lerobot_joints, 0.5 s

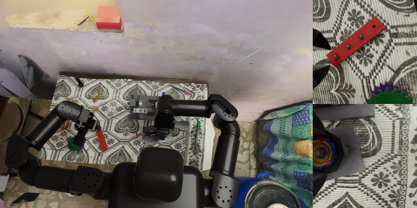R joints -91 -16 93 -106 64 -85 31, 287 -21 87, -1 0 -100, -100 4 1, 65. L joints -79 85 -86 -113 -40 -71 -55, 278 375 76, 0 0 -100, 21 98 0, 25. Camera 68 15 1243, 32 1 -95, 6 -100 1
{"right_j1.pos": -90.8, "right_j2.pos": -15.8, "right_j3.pos": 92.8, "right_j4.pos": -106.2, "right_j5.pos": 64.0, "right_j6.pos": -85.3, "right_j7.pos": 31.3, "right_grip.pos": 68, "left_j1.pos": -78.5, "left_j2.pos": 85.4, "left_j3.pos": -86.3, "left_j4.pos": -112.6, "left_j5.pos": -40.3, "left_j6.pos": -71.0, "left_j7.pos": -54.6, "left_grip.pos": 27}

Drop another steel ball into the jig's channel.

{"right_j1.pos": -91.0, "right_j2.pos": -15.8, "right_j3.pos": 93.0, "right_j4.pos": -106.3, "right_j5.pos": 64.2, "right_j6.pos": -85.1, "right_j7.pos": 31.1, "right_grip.pos": 68, "left_j1.pos": -75.9, "left_j2.pos": 84.5, "left_j3.pos": -87.8, "left_j4.pos": -112.6, "left_j5.pos": -47.5, "left_j6.pos": -67.8, "left_j7.pos": -48.9, "left_grip.pos": 28}
